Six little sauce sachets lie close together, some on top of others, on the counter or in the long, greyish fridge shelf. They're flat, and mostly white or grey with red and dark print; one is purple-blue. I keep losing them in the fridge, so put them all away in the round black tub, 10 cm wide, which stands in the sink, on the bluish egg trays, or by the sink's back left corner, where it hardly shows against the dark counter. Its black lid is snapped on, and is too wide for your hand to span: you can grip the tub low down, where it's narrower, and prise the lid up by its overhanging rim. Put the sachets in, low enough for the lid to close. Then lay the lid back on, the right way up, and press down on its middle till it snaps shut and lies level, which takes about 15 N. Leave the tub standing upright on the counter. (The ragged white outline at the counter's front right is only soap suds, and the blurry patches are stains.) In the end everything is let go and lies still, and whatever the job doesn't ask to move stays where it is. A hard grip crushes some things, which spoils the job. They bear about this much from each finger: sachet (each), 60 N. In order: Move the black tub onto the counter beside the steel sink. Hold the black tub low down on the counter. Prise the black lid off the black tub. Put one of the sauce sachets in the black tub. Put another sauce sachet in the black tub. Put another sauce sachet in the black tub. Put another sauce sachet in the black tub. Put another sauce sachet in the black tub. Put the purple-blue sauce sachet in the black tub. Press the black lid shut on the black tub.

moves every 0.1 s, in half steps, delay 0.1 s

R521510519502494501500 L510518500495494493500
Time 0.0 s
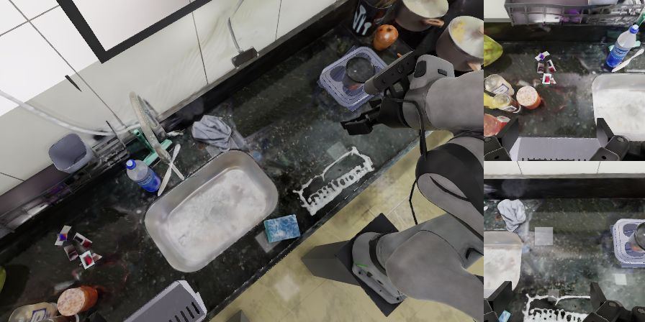C571 R563661336472588538581500559088e639616206 L414659223469586539578500562088e522617115

R543520536502490504500 L517534501491490485500
R560530553505486504500 L524548502486484479500
R570534563505482504500 L529554502483482476500
R572536567506482502500 L530556504482480475500
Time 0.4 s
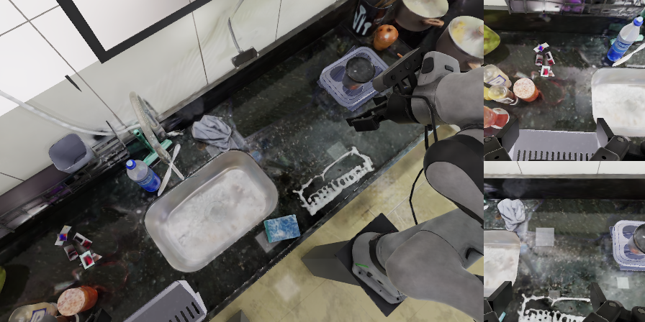C571 R569663340468587537578502562088e641616207 L416663222472590535576498565088e521615117

R572536567508482503500 L530554504483478473500
R570534569508482503500 L529552502483478473500
R572534570507482501500 L529548502483478473500
R570530569507480501500 L527546504483478473500
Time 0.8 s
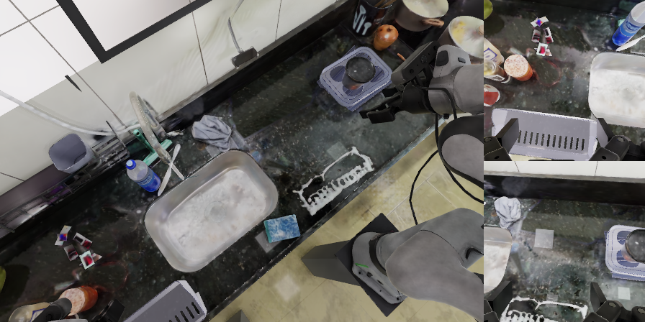C571 R579669349462585536573504568088e643613212 L421673223481595525570495572088e519610121

R571528572507480501500 L527544504483478473500
R568526575506480502500 L526542506482478475500
R568526575506480502500 L526542506482478475500
R569526578506480502500 L528542507481478472500
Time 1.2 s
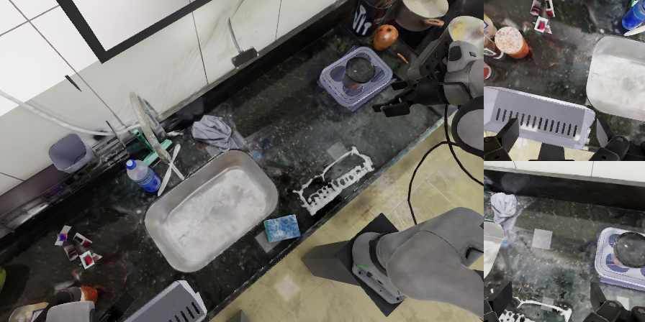C571 R590675357456583534566504575088e646611218 L425682223490598516562494578088e516605126

R569526578507480501500 L528542507481478472500
R570526579507480501500 L527542508481480472500
R571526577506480499500 L527542508483480473500
R571526577506480499500 L527542508483478473500
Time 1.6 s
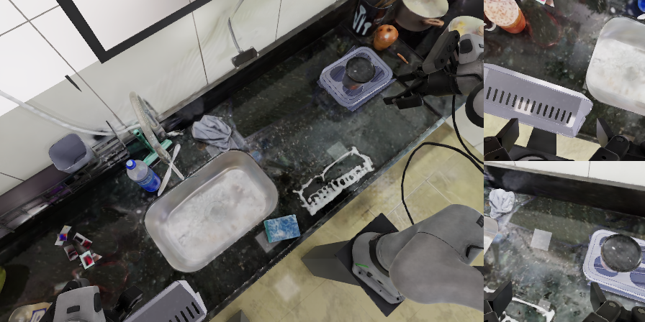C571 R600680366451581532559504580088e650609228 L429690223502600507553493584088e510600133

R571526577507480501500 L527542508482478475500
R571526574506480502500 L528542510480478474500
R571526572505480504500 L528542510480480474500
R569524570503478502500 L527542511481480472500
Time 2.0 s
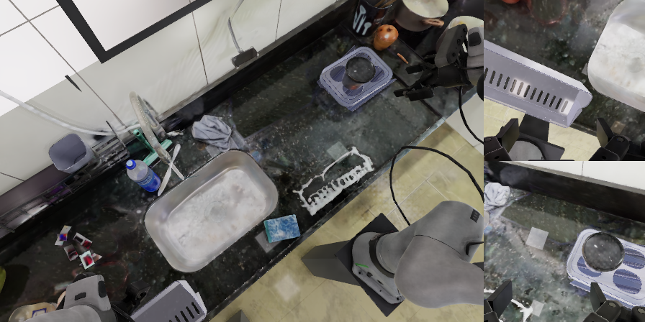C571 R610685376447579531553502585088e655609239 L434699223513599499544495589088e504595140

R569524570502478504500 L527542511481480472500
R569522570503478505500 L527542511481480472500
R569522568503478505500 L526542513481480472500
R565526570503476505500 L517526514485484480500
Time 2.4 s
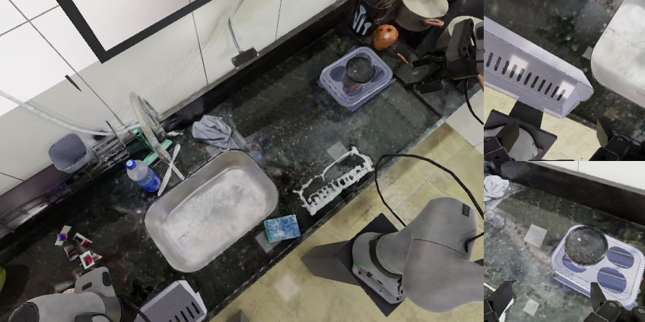C571 R621691386444578527545501589088e661612251 L438707223526596493536497593088e496591148

R562528570505476507500 L508510512492490488500
R549524564504478508500 L503494512495494493500
R530538562504480508500 L501486511
R514552560504482508500 L501484508
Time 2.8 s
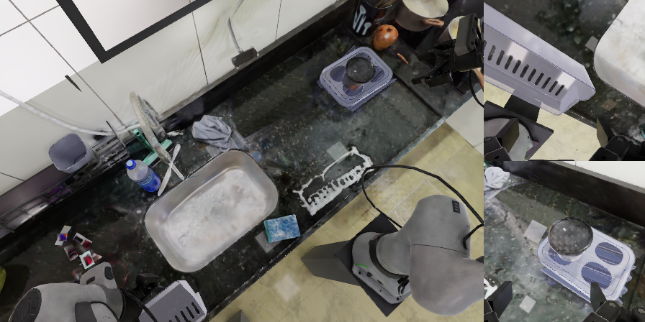C571 R630696394440577523537501593088e665616262 L440711223532594490532500595088e491589154

R504542547504486508500 L502484507
R482550539502490507500 L501488506
R470554535503492505500 L500492503
R464558533503494502500
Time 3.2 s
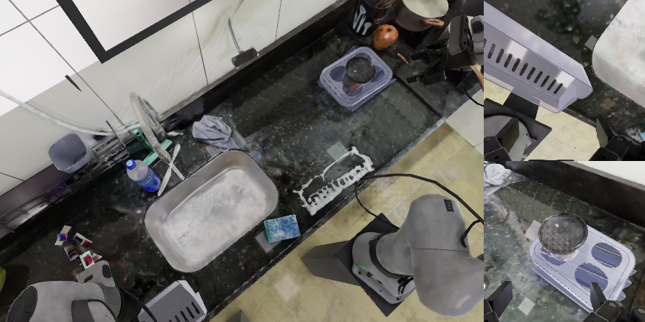C571 R629704400437575520532501595088e668622271 L440709224533594490530500595088e491589154

R474542530504496501500
R473536527
R479532524
R480532522
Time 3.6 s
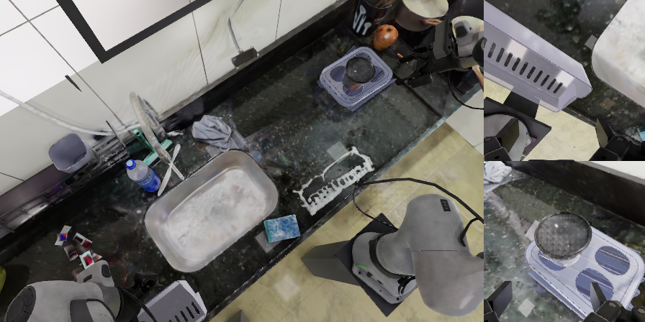C571 R624711402437575519530502595088e670625275 L440709224533594490530500595088e491589154

R479532519
R479530517
R482526516
R485522516
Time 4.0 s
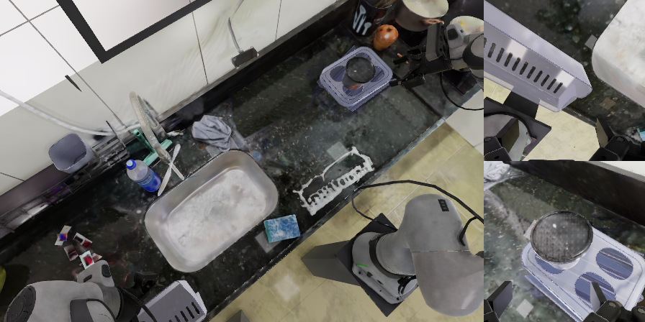C571 R621714404437575519530501596088e670627278 L440709224533594490530500595088e491589154

R486520514
R486520514
R486520514
R490516513
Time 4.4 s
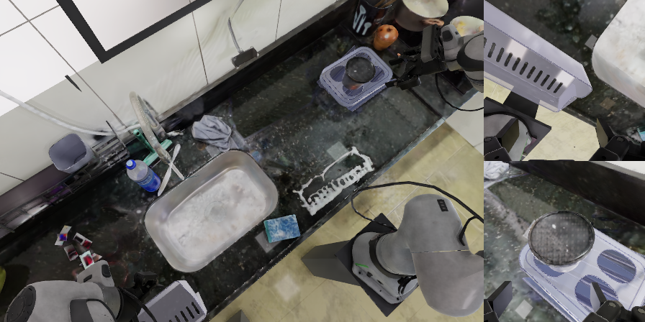C571 R619717404436575519529501596088e670628279 L440709224533594490530500595088e491589154

R493512512
R497508510
R498508512
R498508512
R498508512
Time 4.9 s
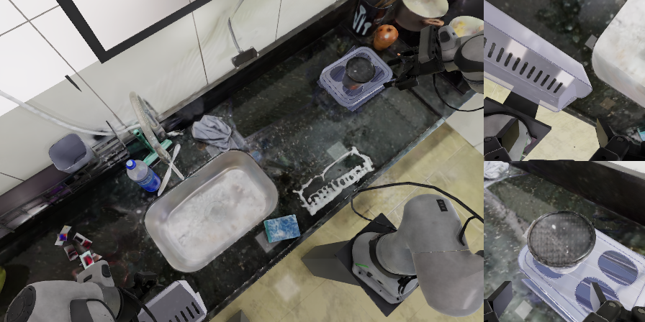C571 R618718405436575519529500596088e670628280 L440709224533594490530500595088e491589154

R498506509
R498504506
R499500504
hold
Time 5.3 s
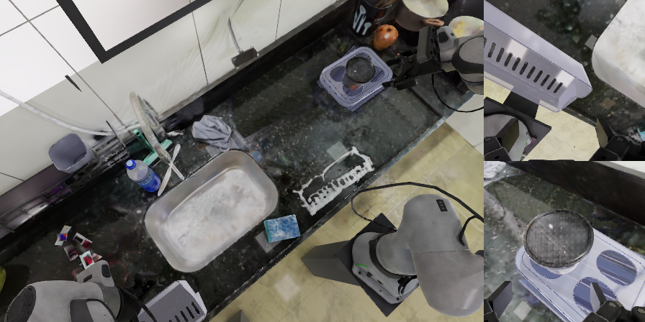C571 R618719406436575520530500595088e671630280 L440709224533594490530500595088e491589154

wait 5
R490512510
R478528518
R464542520
R455548521
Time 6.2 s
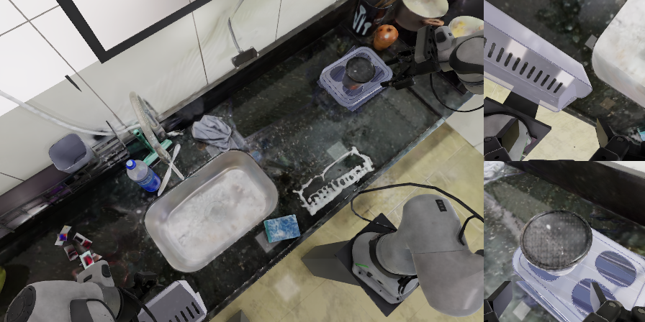C571 R616720407437575520530500595088e671630282 L440709224533594490530500595088e491589154

R454546519
R461540517
R476530511
R481522511
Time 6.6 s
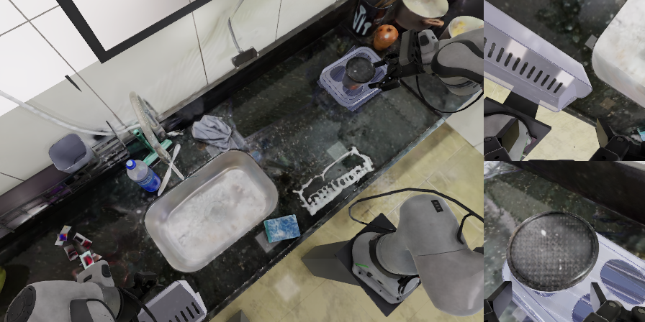C571 R609727409437575520530500595088e670633287 L440709224533594490530500595088e491589154

R485518509
R485516509
R489512507
R489510507
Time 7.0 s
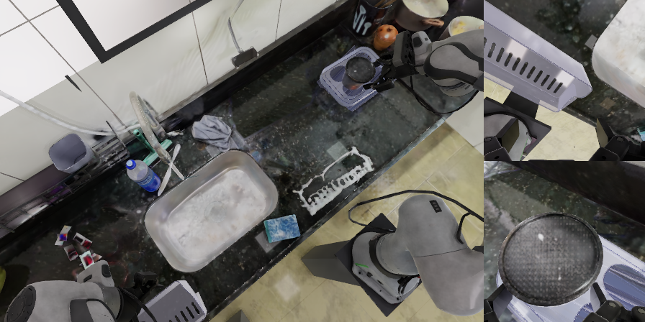C571 R606729410437575520530500595088e669635290 L440709224533594490530500595088e491589154

R489510507
R489510507
R489508507
R489508507
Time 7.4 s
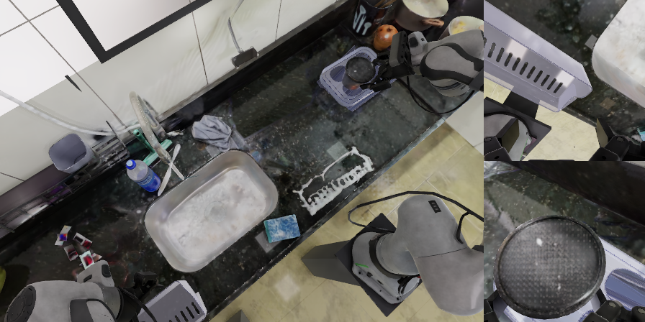C571 R604730411437575520530500595088e669635291 L440709224533594490530500595088e491589154

R495506506
R499504504
R502504504
R503504502
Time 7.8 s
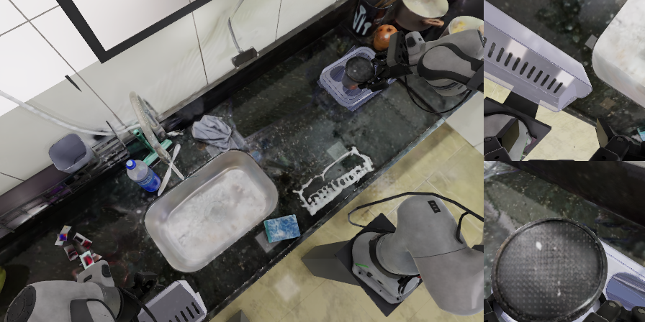C571 R602730412437575520530500595088e669635292 L440709224533594489530500595088e491589154

R503504502
R503504502
R500504503
hold
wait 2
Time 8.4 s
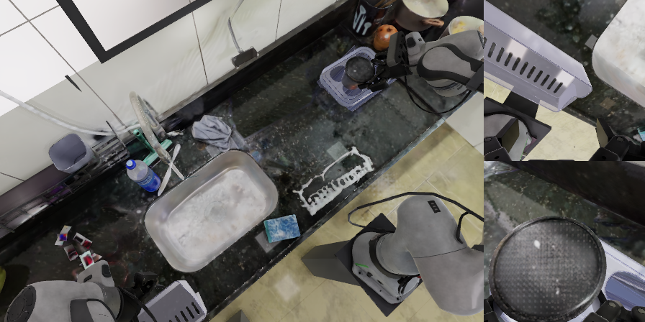C571 R603731412436575520530500595088e669636292 L440709224533594489530500595088e491589154

hold
hold
R503498500500500500478
R503498500500500500478
R501500498500500500481
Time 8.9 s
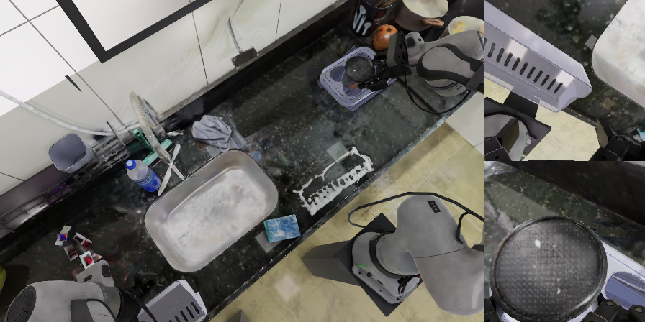C571 R603731412436575520530500595084e669636292 L440709224533594490530500595088e491589154

R500500497500500500485
R500500497500500500485
R500500497500500500485
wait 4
R500490497
R500478497
R500460497
R500440497
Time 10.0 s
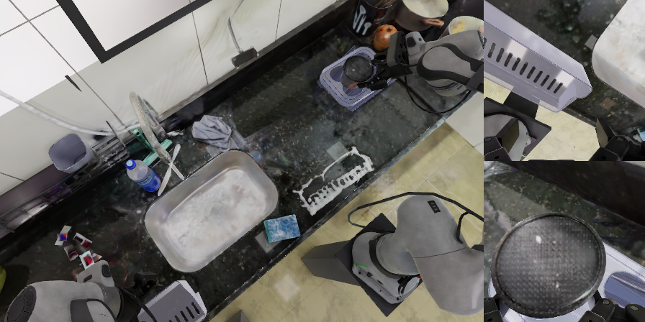C571 R603731412436574520530500595081e669636292 L440709224533594490530500595088e491589154

R501446496
R503462490
R504478485
R502486484
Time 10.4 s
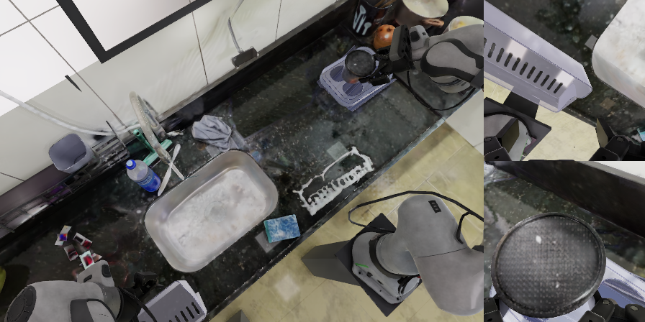C571 R602725414436574522531499595081e669635291 L440709224533594490530500595088e491589154

R502488484
R502486484
R503488487
R502490491
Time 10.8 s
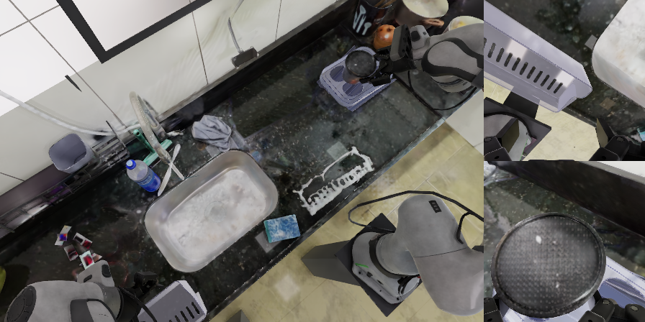C571 R603725413436574521531499595081e669634290 L440709224533594490530500595088e491589154

R501494493
R498498496
R497500498
hold
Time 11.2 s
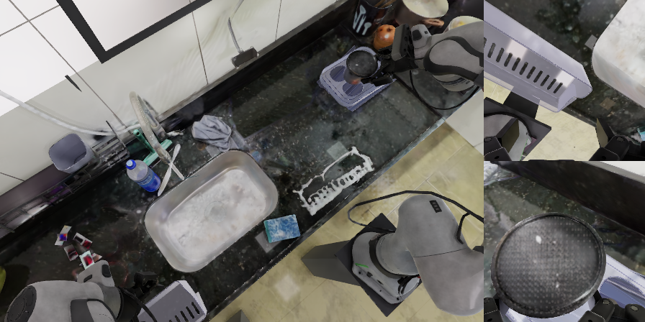C571 R603723412437575520530500595081e668632290 L440709224533594490530500595088e491589154

hold
hold
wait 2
R477498484502492501490
R453496463502484501490
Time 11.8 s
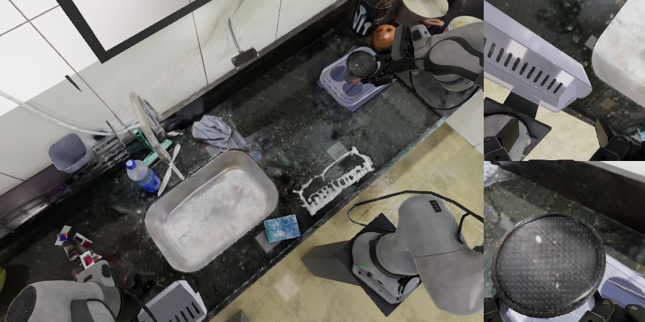C571 R603723411437575520530500595081e668632289 L440709224533594490530500595088e491589154

R433492446502478501490
R445492454503480500490
R446494449503478500490
R447494445504476498490
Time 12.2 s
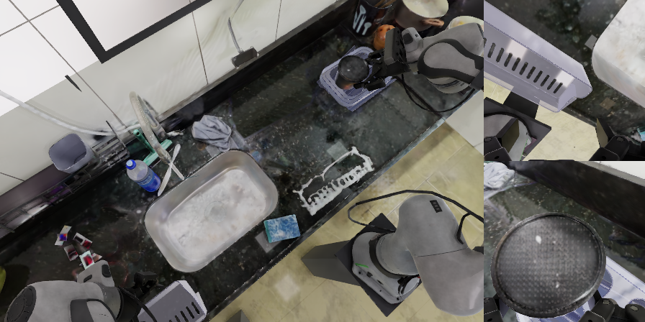C571 R593722405434574514523502597081e668632289 L440709224533594490530500595088e491589154

R440494437504474498490
R455496451505478497490
R453498450505478497490
R450498447504476495490
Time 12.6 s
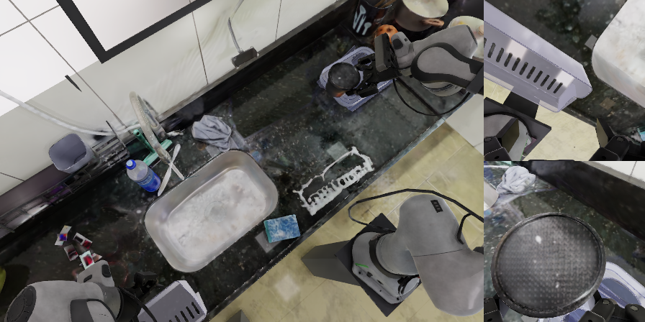C571 R584721397432573507513502599081e668631288 L440709224533594490530500595088e491589154

R441496440505472497490
R455496454505478497490
R452496454505478497490
R450496450505476497490
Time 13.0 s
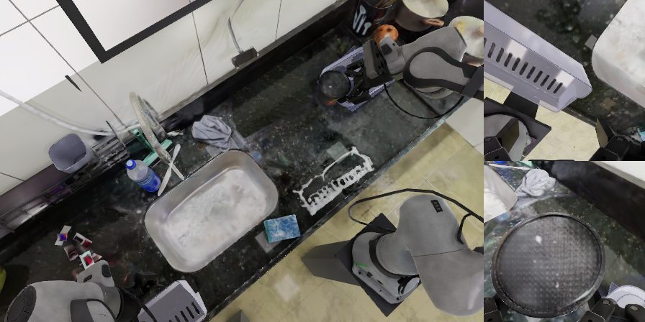C571 R575720389432573500503502600081e668630288 L440709224533594490530500595088e491589154

R441494443505472497490
R452496457505478497490
R448498456505476497490
R445498454507476498490
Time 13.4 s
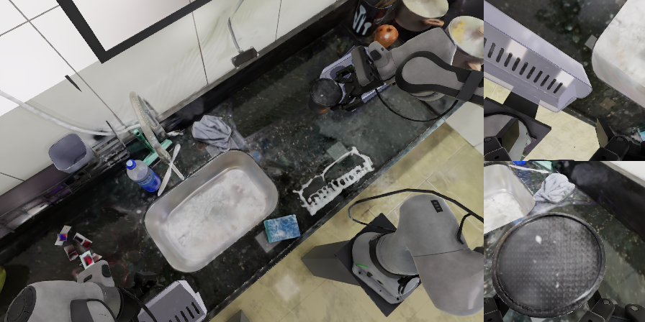C571 R567719381433573493492502600081e667629288 L440709224533594490530500595088e491589154

R436498446507472498490
R448498459506478499490
R448500456506476499490
R448502453506476499490
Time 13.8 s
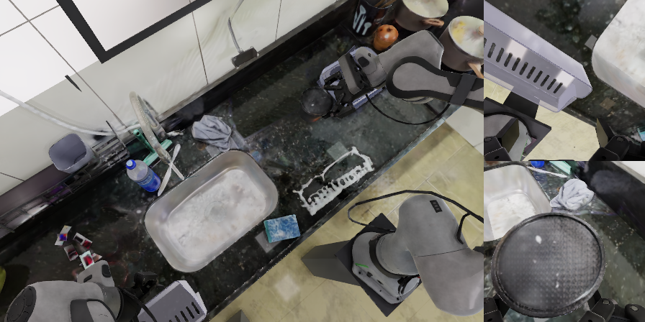C571 R558719373434574486482502598081e666629290 L440709224533594490530500595088e491589154

R438502446506472499490
R451500459506478499490
R448502456506478499490
R447504450506476499490
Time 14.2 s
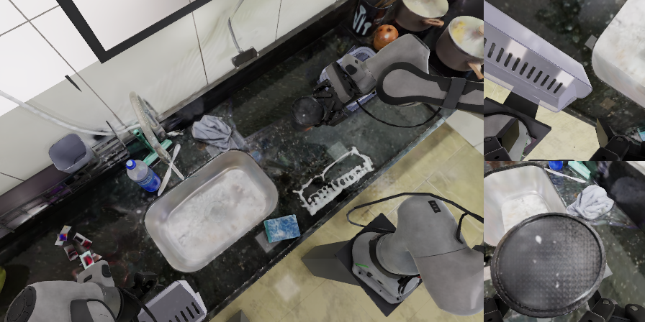C571 R550719364436574480472502596081e664628292 L440709224533594490530500595088e491589154

R439506441506474499490
R451504456506478502490
R451506453506478502490
R450508450506478502490
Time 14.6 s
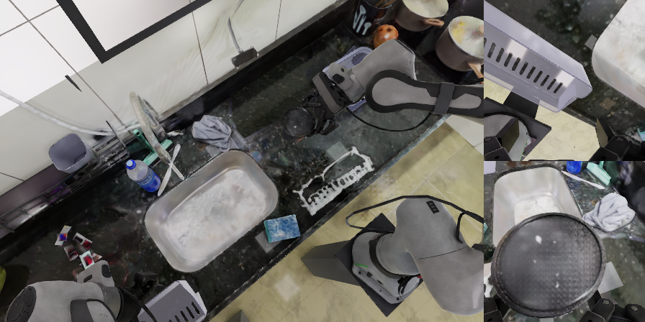C571 R542720355439574473463503593081e662628295 L440709224533594490530500595088e491589154

R443510440506474502490
R452506454505480504490
R448506453506478505490
R445506451506478505490
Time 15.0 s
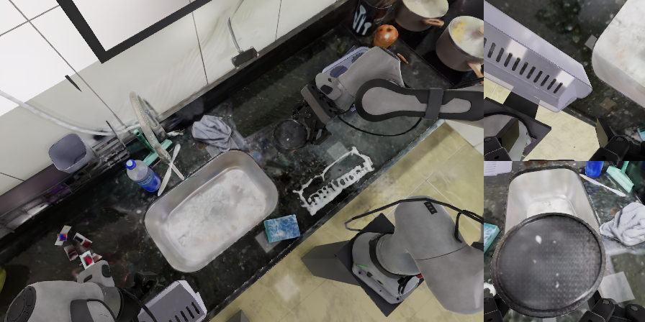C571 R536722346442575467453504588081e660628298 L440709224533594490530500595088e491589154

R438508440506476505490
R446506455506480505490
R442506454507480508490
R439508451507480508490
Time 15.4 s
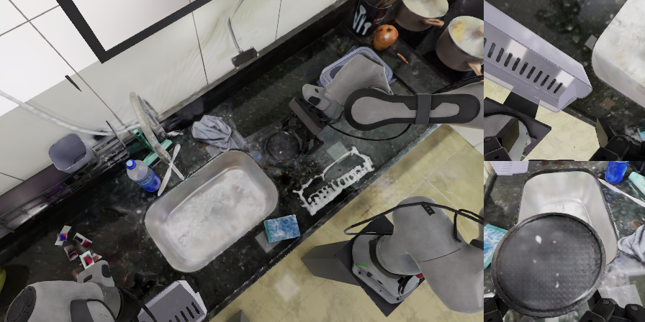C571 R529723336447575461444504583081e657628302 L440709224533594490530500595088e491589154

R432510444507478508490
R441508455507482508490
R439510454504482508490
R437512450504482508490
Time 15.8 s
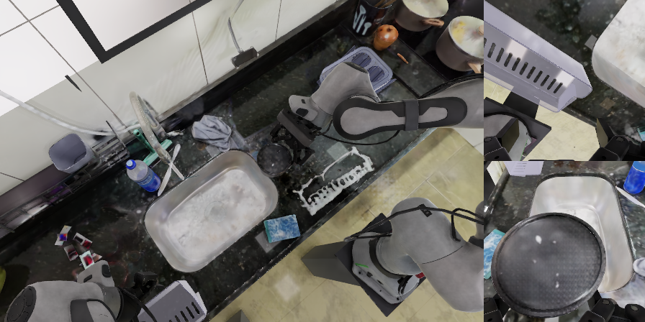C571 R522724327451575456436503577081e653628306 L440709224533594490530500595088e491589154

R431514442504480508490
R439512454504484508490
R439512449502482507490
R440514444502482507490
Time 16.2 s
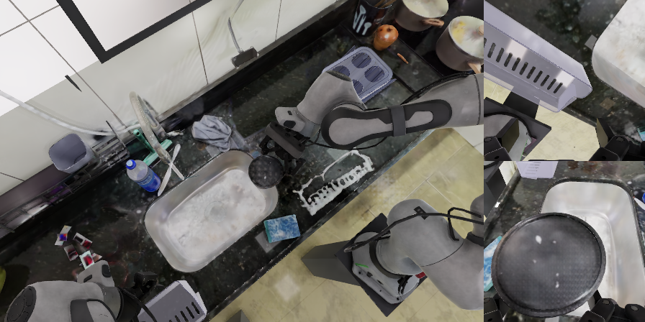C571 R516726318456576452429503570081e647628312 L440709224533594490530500595088e491589154

R435516438502480507490
R443512452501484508490
R446514446501484508490
R448514440501484508490
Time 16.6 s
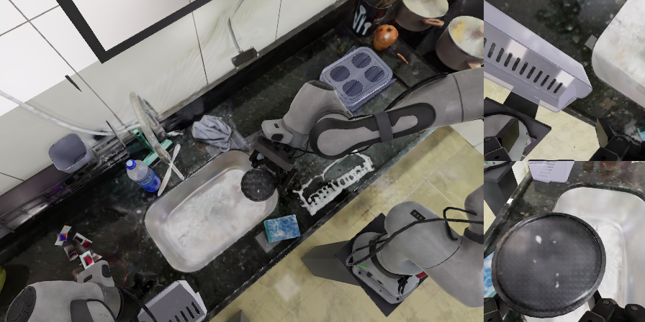C571 R510728308461576448422503562081e640629316 L440709224533594490530500595088e491589154

R446518429501482508490
R454512445499486507490
R459514439499486507490
R461518433499486507490
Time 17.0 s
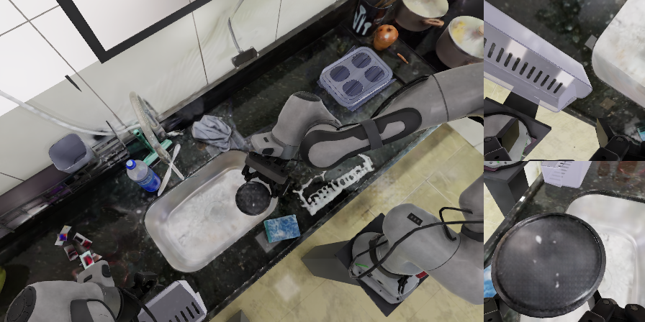C571 R505730299466576444416503554081e634630320 L440709224533594490530500595088e491589154

R461522420499486507490
R466516437498490509490
R468516431498490509490
R472518426498488509490
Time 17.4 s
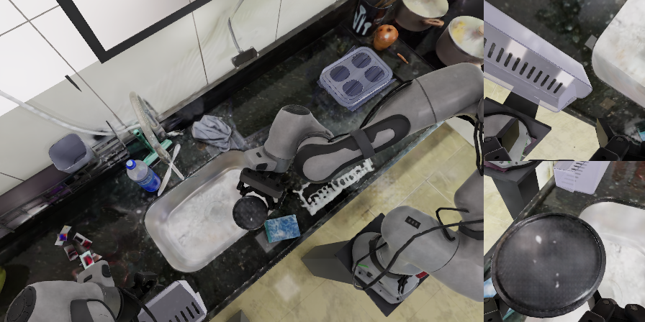C571 R503733288471576442412503547081e629630323 L440709224533594490530500595088e491589154

R473522415499486507490
R474518430498488506490
R475518426498488506490
R474520423498488506490
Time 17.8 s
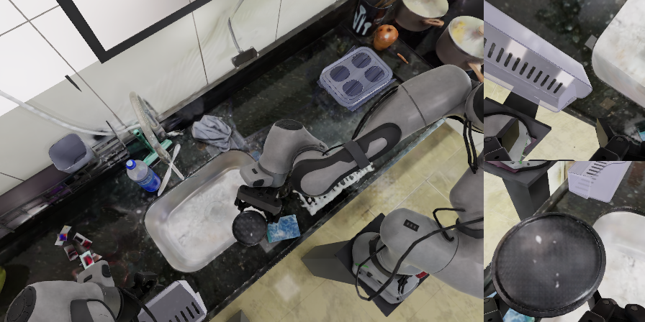C571 R502736278475576440409503540081e623631325 L440709224533594490530500595088e491589154

R475522419499488507490
R476520427497488508490
R477528449497492508490
R477534469497496508490
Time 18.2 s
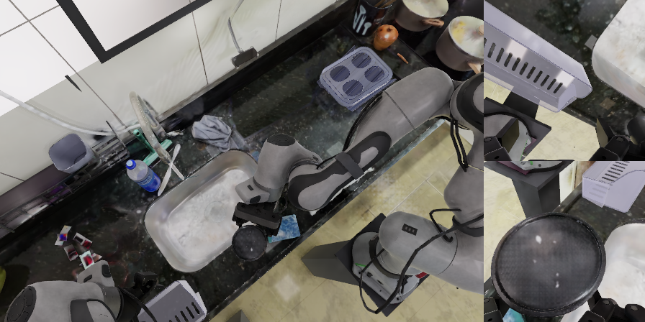C571 R502739267480576438406503533081e616632327 L440709224533594490530500595088e491589154

R478536480497500508490
R477532484497500508490
R474526487497500508490
R473522489498500509490
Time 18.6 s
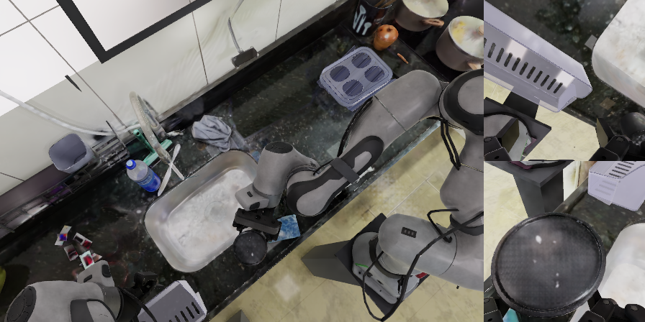C571 R503745264481576437405503532081e613634329 L440709224533594490530500595088e491589154

R472522490498500509490
R472522490498500509490
R473522489499500507490
R473518489498500506490
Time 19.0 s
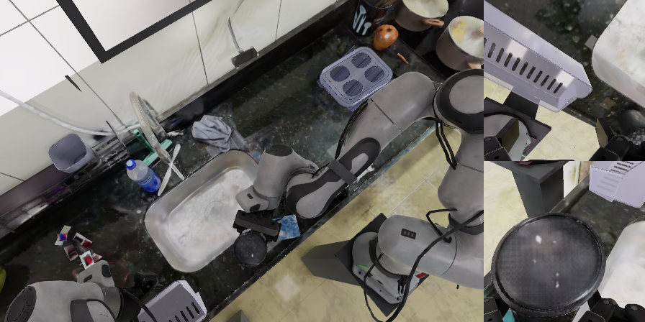C571 R503748264481576438405503532081e611635330 L440709224533594490530500595088e491589154

R472512490498500506490
R471506492497500508490
R472504493498500509490
R474504494498500509490
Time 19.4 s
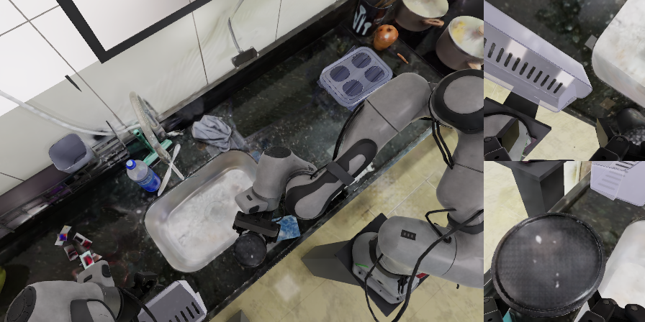C571 R502749263481576437405503532081e609636330 L440709224533594490530500595088e491589154

R475504493498500509490
R478502493498500506490
R482502493
R490500497
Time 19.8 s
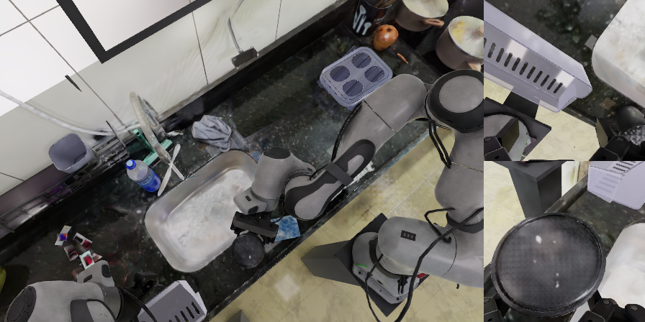C571 R500750263479575437405500531081e609638331 L440709224533594490530500595088e491589154

R496500499
hold
R503498502
R505500504
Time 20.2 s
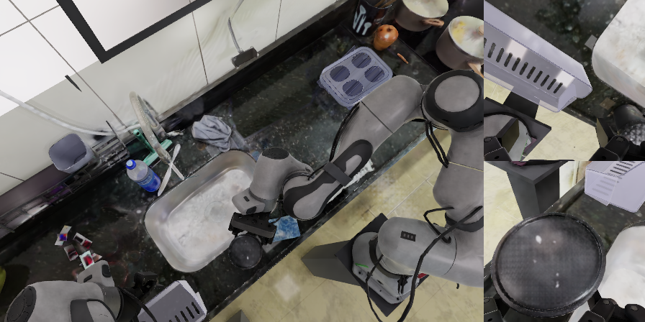C571 R499750262479574436405500532081e608640332 L440709224533594490530500595088e491589154

R505500504
R505500504
R505500504
R505500504
R505500504
R505500504
R503500502
R503498502
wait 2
R502498497
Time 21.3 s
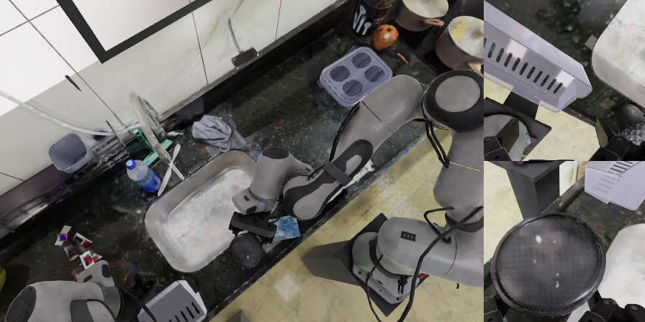C571 R499750263479575437405500532081e608639332 L440709224533594490530500595088e491589154

R502498497
R502496497
R502496497498500499514
R501498498498500499507
R501498498498500499507
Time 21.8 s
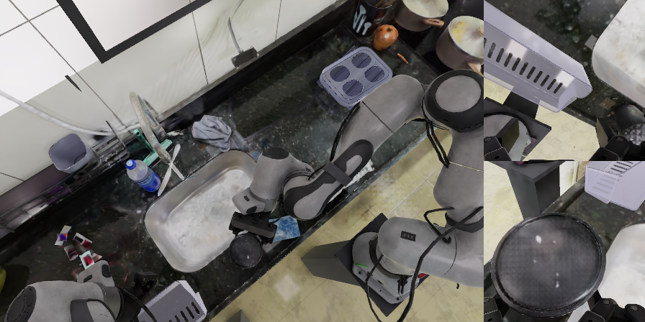C571 R499750263479575437405500532084e608639332 L440709224533594490530500595088e491589154

hold
hold
hold
hold
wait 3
